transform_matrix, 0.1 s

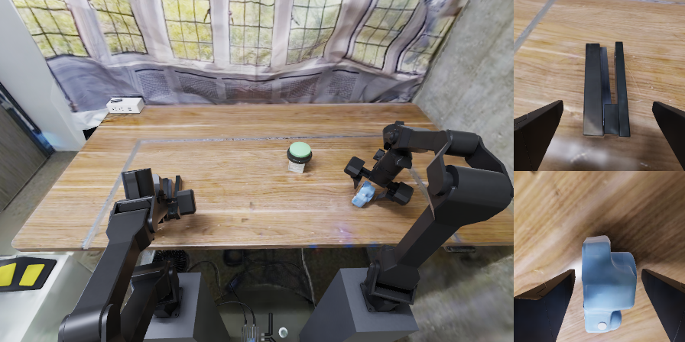R 290 -312 34, 14 8 -99, -60 -79 -15, 63. L 240 294 76, 73 13 -67, 18 -98 0, 86. Camera -173 39 629, 69 -1 -72, -2 -100 0
right matrix: 0.787 -0.599 0.145 0.290 -0.613 -0.786 0.079 -0.312 0.066 -0.151 -0.986 0.034; gripper: 0.063
left matrix: 0.657 0.176 0.733 0.240 0.116 -0.984 0.132 0.294 0.745 -0.002 -0.667 0.076; gripper: 0.086

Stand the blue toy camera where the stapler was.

right matrix: 0.787 -0.600 0.139 0.290 -0.613 -0.786 0.079 -0.312 0.062 -0.147 -0.987 0.039; gripper: 0.086
